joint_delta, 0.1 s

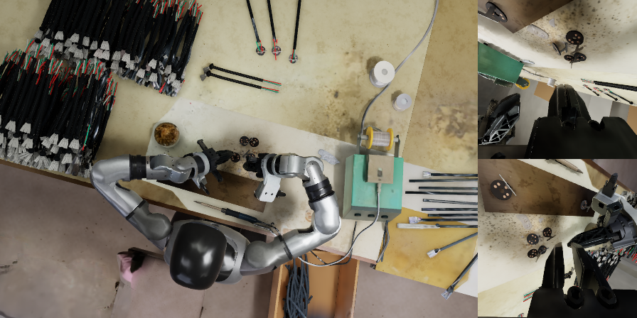R joints -88 -65 60 6 21 -60 70, 230 -44 126, -10 58 -81, -15 80 59, 12. L joints -97 80 -86 -43 49 -13 -28, 253 14 87, 51 -62 -60, 56 77 -31, 0. Camera 112 -58 1452, 10 3 -99, 28 -96 0

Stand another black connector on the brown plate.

R505484497481497526488501 L490495499518502466511500
